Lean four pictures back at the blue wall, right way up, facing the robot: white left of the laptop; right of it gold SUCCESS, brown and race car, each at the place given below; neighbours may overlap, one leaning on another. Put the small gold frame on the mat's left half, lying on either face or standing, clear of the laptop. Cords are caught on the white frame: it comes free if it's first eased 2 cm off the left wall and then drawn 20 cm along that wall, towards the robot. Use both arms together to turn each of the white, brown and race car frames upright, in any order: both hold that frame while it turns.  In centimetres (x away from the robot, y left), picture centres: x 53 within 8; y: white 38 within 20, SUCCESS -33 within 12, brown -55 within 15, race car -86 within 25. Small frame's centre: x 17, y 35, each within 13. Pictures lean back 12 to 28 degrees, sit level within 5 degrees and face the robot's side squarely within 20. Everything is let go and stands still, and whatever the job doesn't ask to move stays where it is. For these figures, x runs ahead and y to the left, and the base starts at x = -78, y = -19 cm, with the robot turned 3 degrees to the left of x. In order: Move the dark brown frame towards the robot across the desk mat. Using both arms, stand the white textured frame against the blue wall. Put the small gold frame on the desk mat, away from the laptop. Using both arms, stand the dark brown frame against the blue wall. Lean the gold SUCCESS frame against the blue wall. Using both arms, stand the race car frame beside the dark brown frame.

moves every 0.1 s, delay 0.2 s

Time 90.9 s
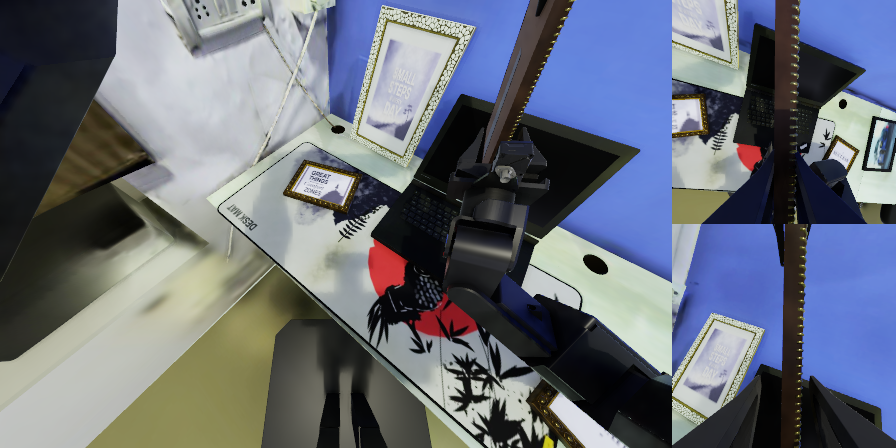C560 R559547313531464588586470458044e603595239 L557518327538590522587473460015e467482307

R493508478496497500500
R494507479495494496500
R497513484490491493495 L495506499501503501490
R502516493487489490495 L490511499502506502490
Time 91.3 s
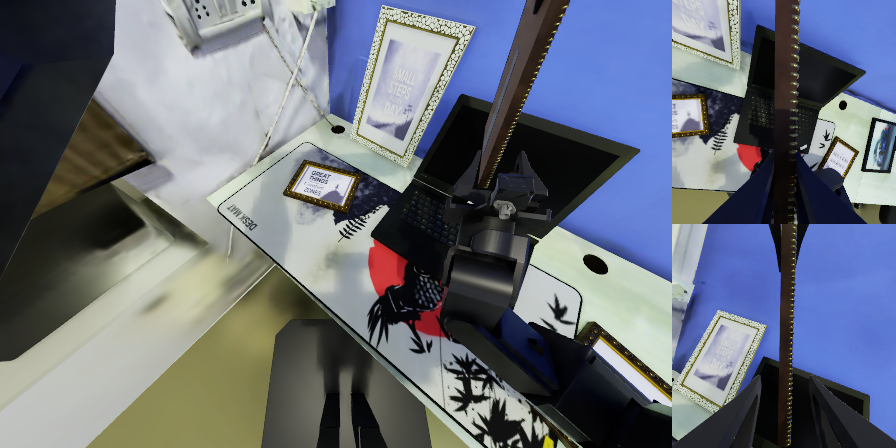C560 R556549306529467590587470461044e602597231 L556518327538590522587472460015e467482307

R505514497488488490493 L481522499503510504490
R504513496488488490500 L477529496504514505490
R503514496488488490494 L475535494503515506490
R503513497489488491500 L475534493504515507490
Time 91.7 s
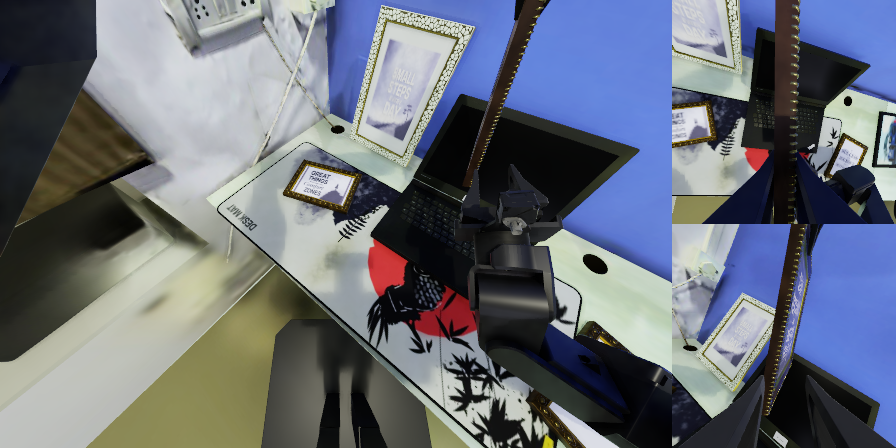C560 R557557306510482598586452482036e617586230 L549524330538590521583477449015e459486309

R502508496492492493500 L483523493503511505490
R502507497493493493500 L483524492503511505490
R501510498490490493500 L481526492505514505490
R503505498494492492500e522465509 L482524493502510504490
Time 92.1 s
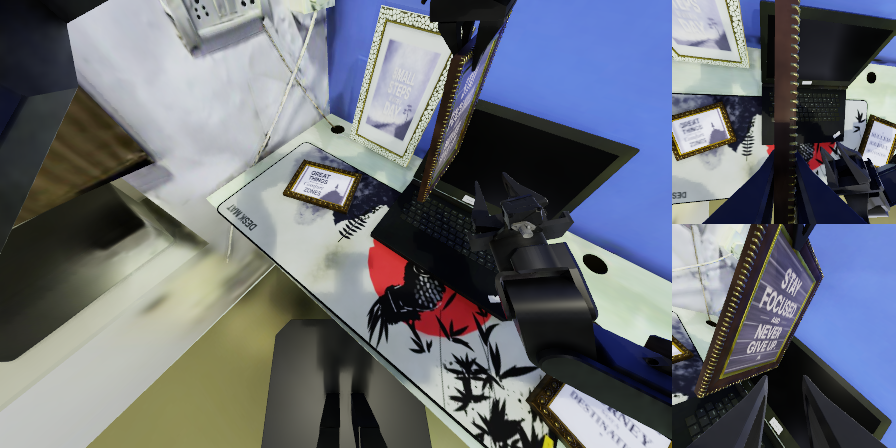C560 R558563306497496600582443500032e629573231 L542534330536591520575485435015e450490310

R503502499495492492492 L481526494502510504490
R500509499490490493492 L481528492504515505490
R503505498493493493500 L483524491502511505490
R503504499494492492500 L483522493502509504490
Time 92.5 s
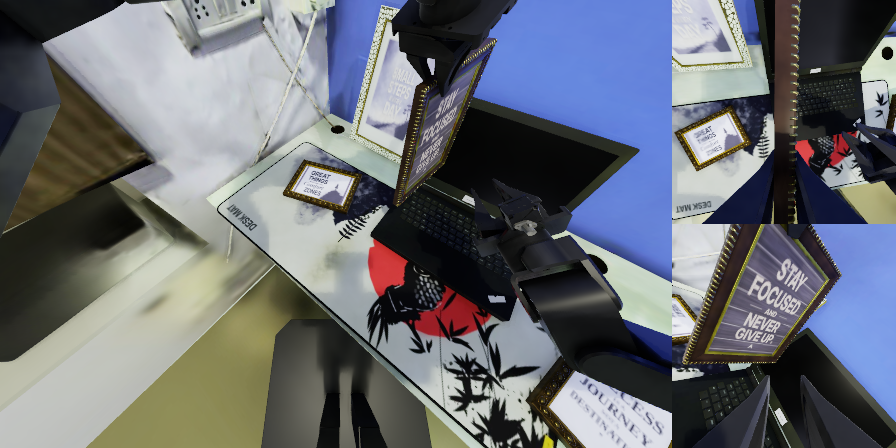C560 R560568307485510598574436518024e636560234 L534544329534592519563493423015e443493311

R501511499490489492500 L484524492503513504490
R507510500490489488492 L483524492502510504490
R507510500489489488492 L486520494501507503490
R506510500489489490492 L495510492501506502490e495508501
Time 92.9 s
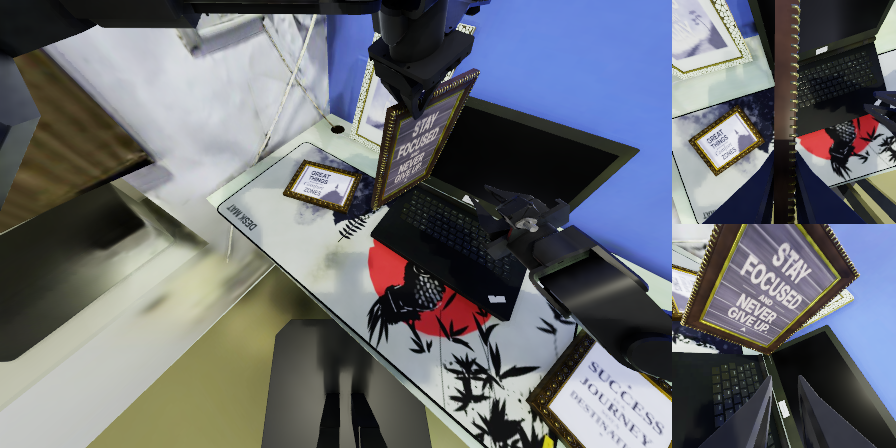C560 R561572307476522594565432533022e641548235 L528550329532593519555498416015e438495310

R508511501490489489500 L499505492500503501490
R510512503490490489495 L502501492
R513513506490491489500 L502500493
R514511508491492489500 L501500493
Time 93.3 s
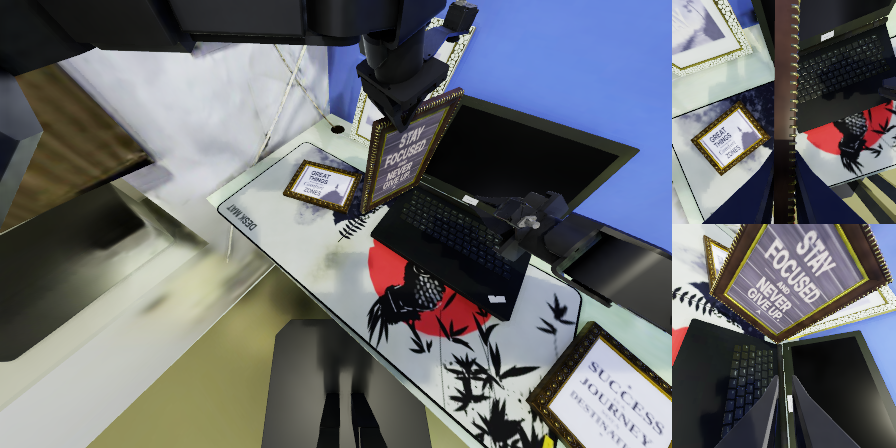C560 R561577306463543583548432556011e645533236 L525555329530594518551500414015e435498311

R514507509493494490500 L501500493
R513505509496496492500 L501500495
R512505507496497494500 L501500497
R511506506495497494500
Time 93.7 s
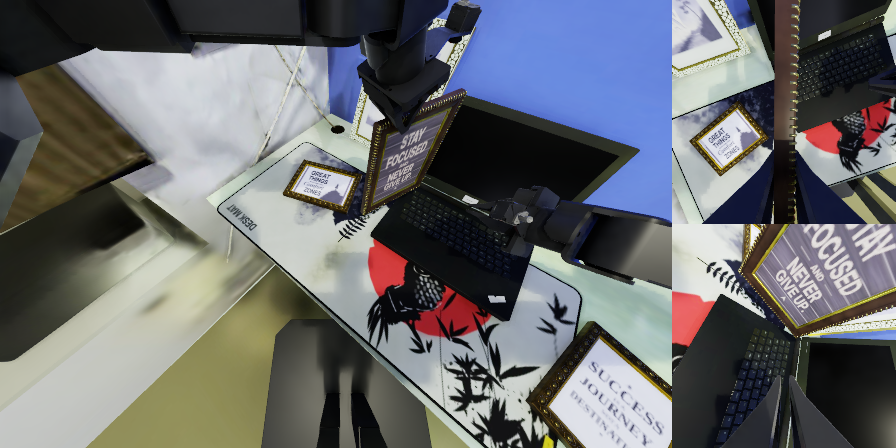C560 R563582307458559569529436572008e645527236 L526554328531594517550500413015e435498311

R511505507496497494500
R509504507497498495493
R508505506497498496493
R506502505
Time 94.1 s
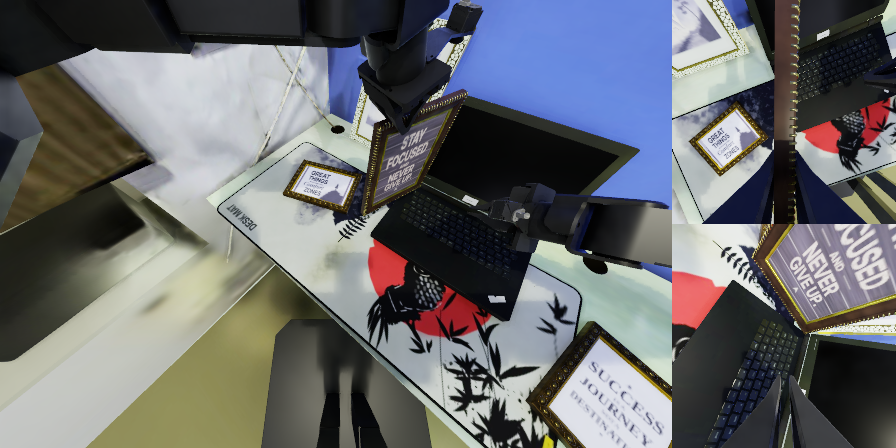C560 R565585307459568561519440578000e645526237 L526554327531594517550500413015e435498311

R504500506
R501499503
R501499503
R501500503
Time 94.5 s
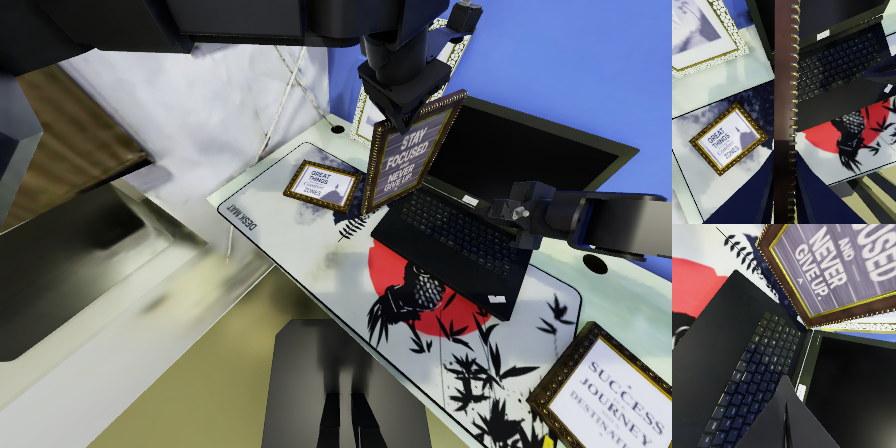C560 R567586308460569560517441579000e645526237 L526554327531594517550500413015e435498311

R501500503
R501500502
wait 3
B498498494
B496496488
B495494483
B494493481
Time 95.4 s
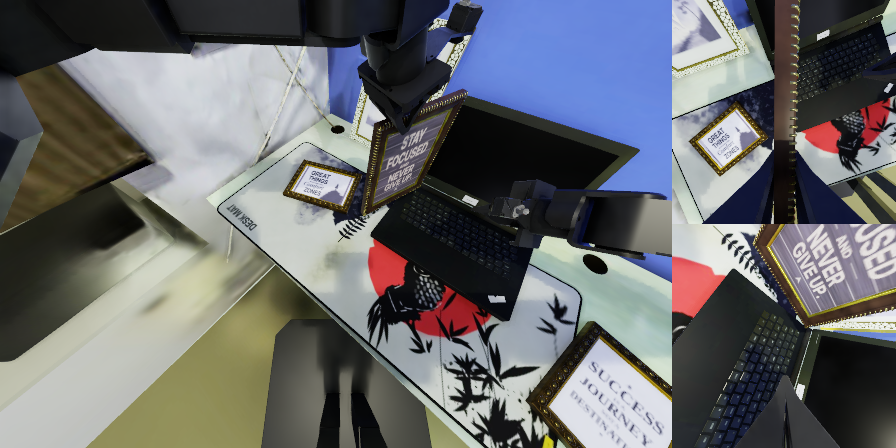C560 R567586308460569560518441579000e646526235 L526554327531594517549500413015e436498311

B493492480
B493492480
B493492480
B492492480
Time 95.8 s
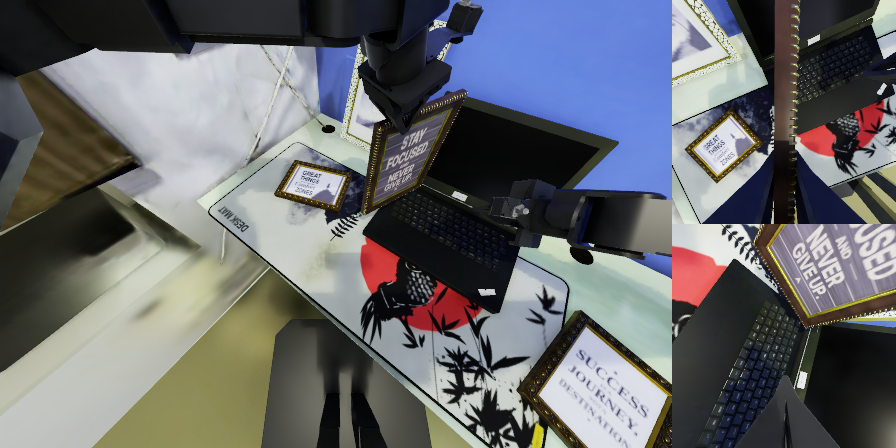C560 R570585305461569561519441579000e647525232 L529553325531594517548500412015e438497310

B492493480
B492493480
B492493481
B492493481
